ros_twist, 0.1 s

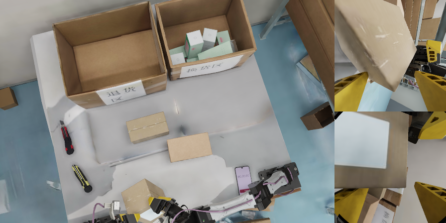R 63 146 232, 67 65 -36, 16 35 92, 94. L 19 259 212, 12 -91 -41, 2 -41 91, 94. Camera 175 63 1568, 18 -5 -98, -27 -96 0

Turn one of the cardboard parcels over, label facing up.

right_twist: {linear: {x: 0.080, y: 0.036, z: 0.028}, angular: {x: 0.36, y: 0.53, z: 0.12}}
right_gripper: {position: 0.094}
left_twist: {linear: {x: 0.133, y: 0.047, z: -0.006}, angular: {x: 0.16, y: 0.20, z: 0.42}}
left_gripper: {position: 0.094}
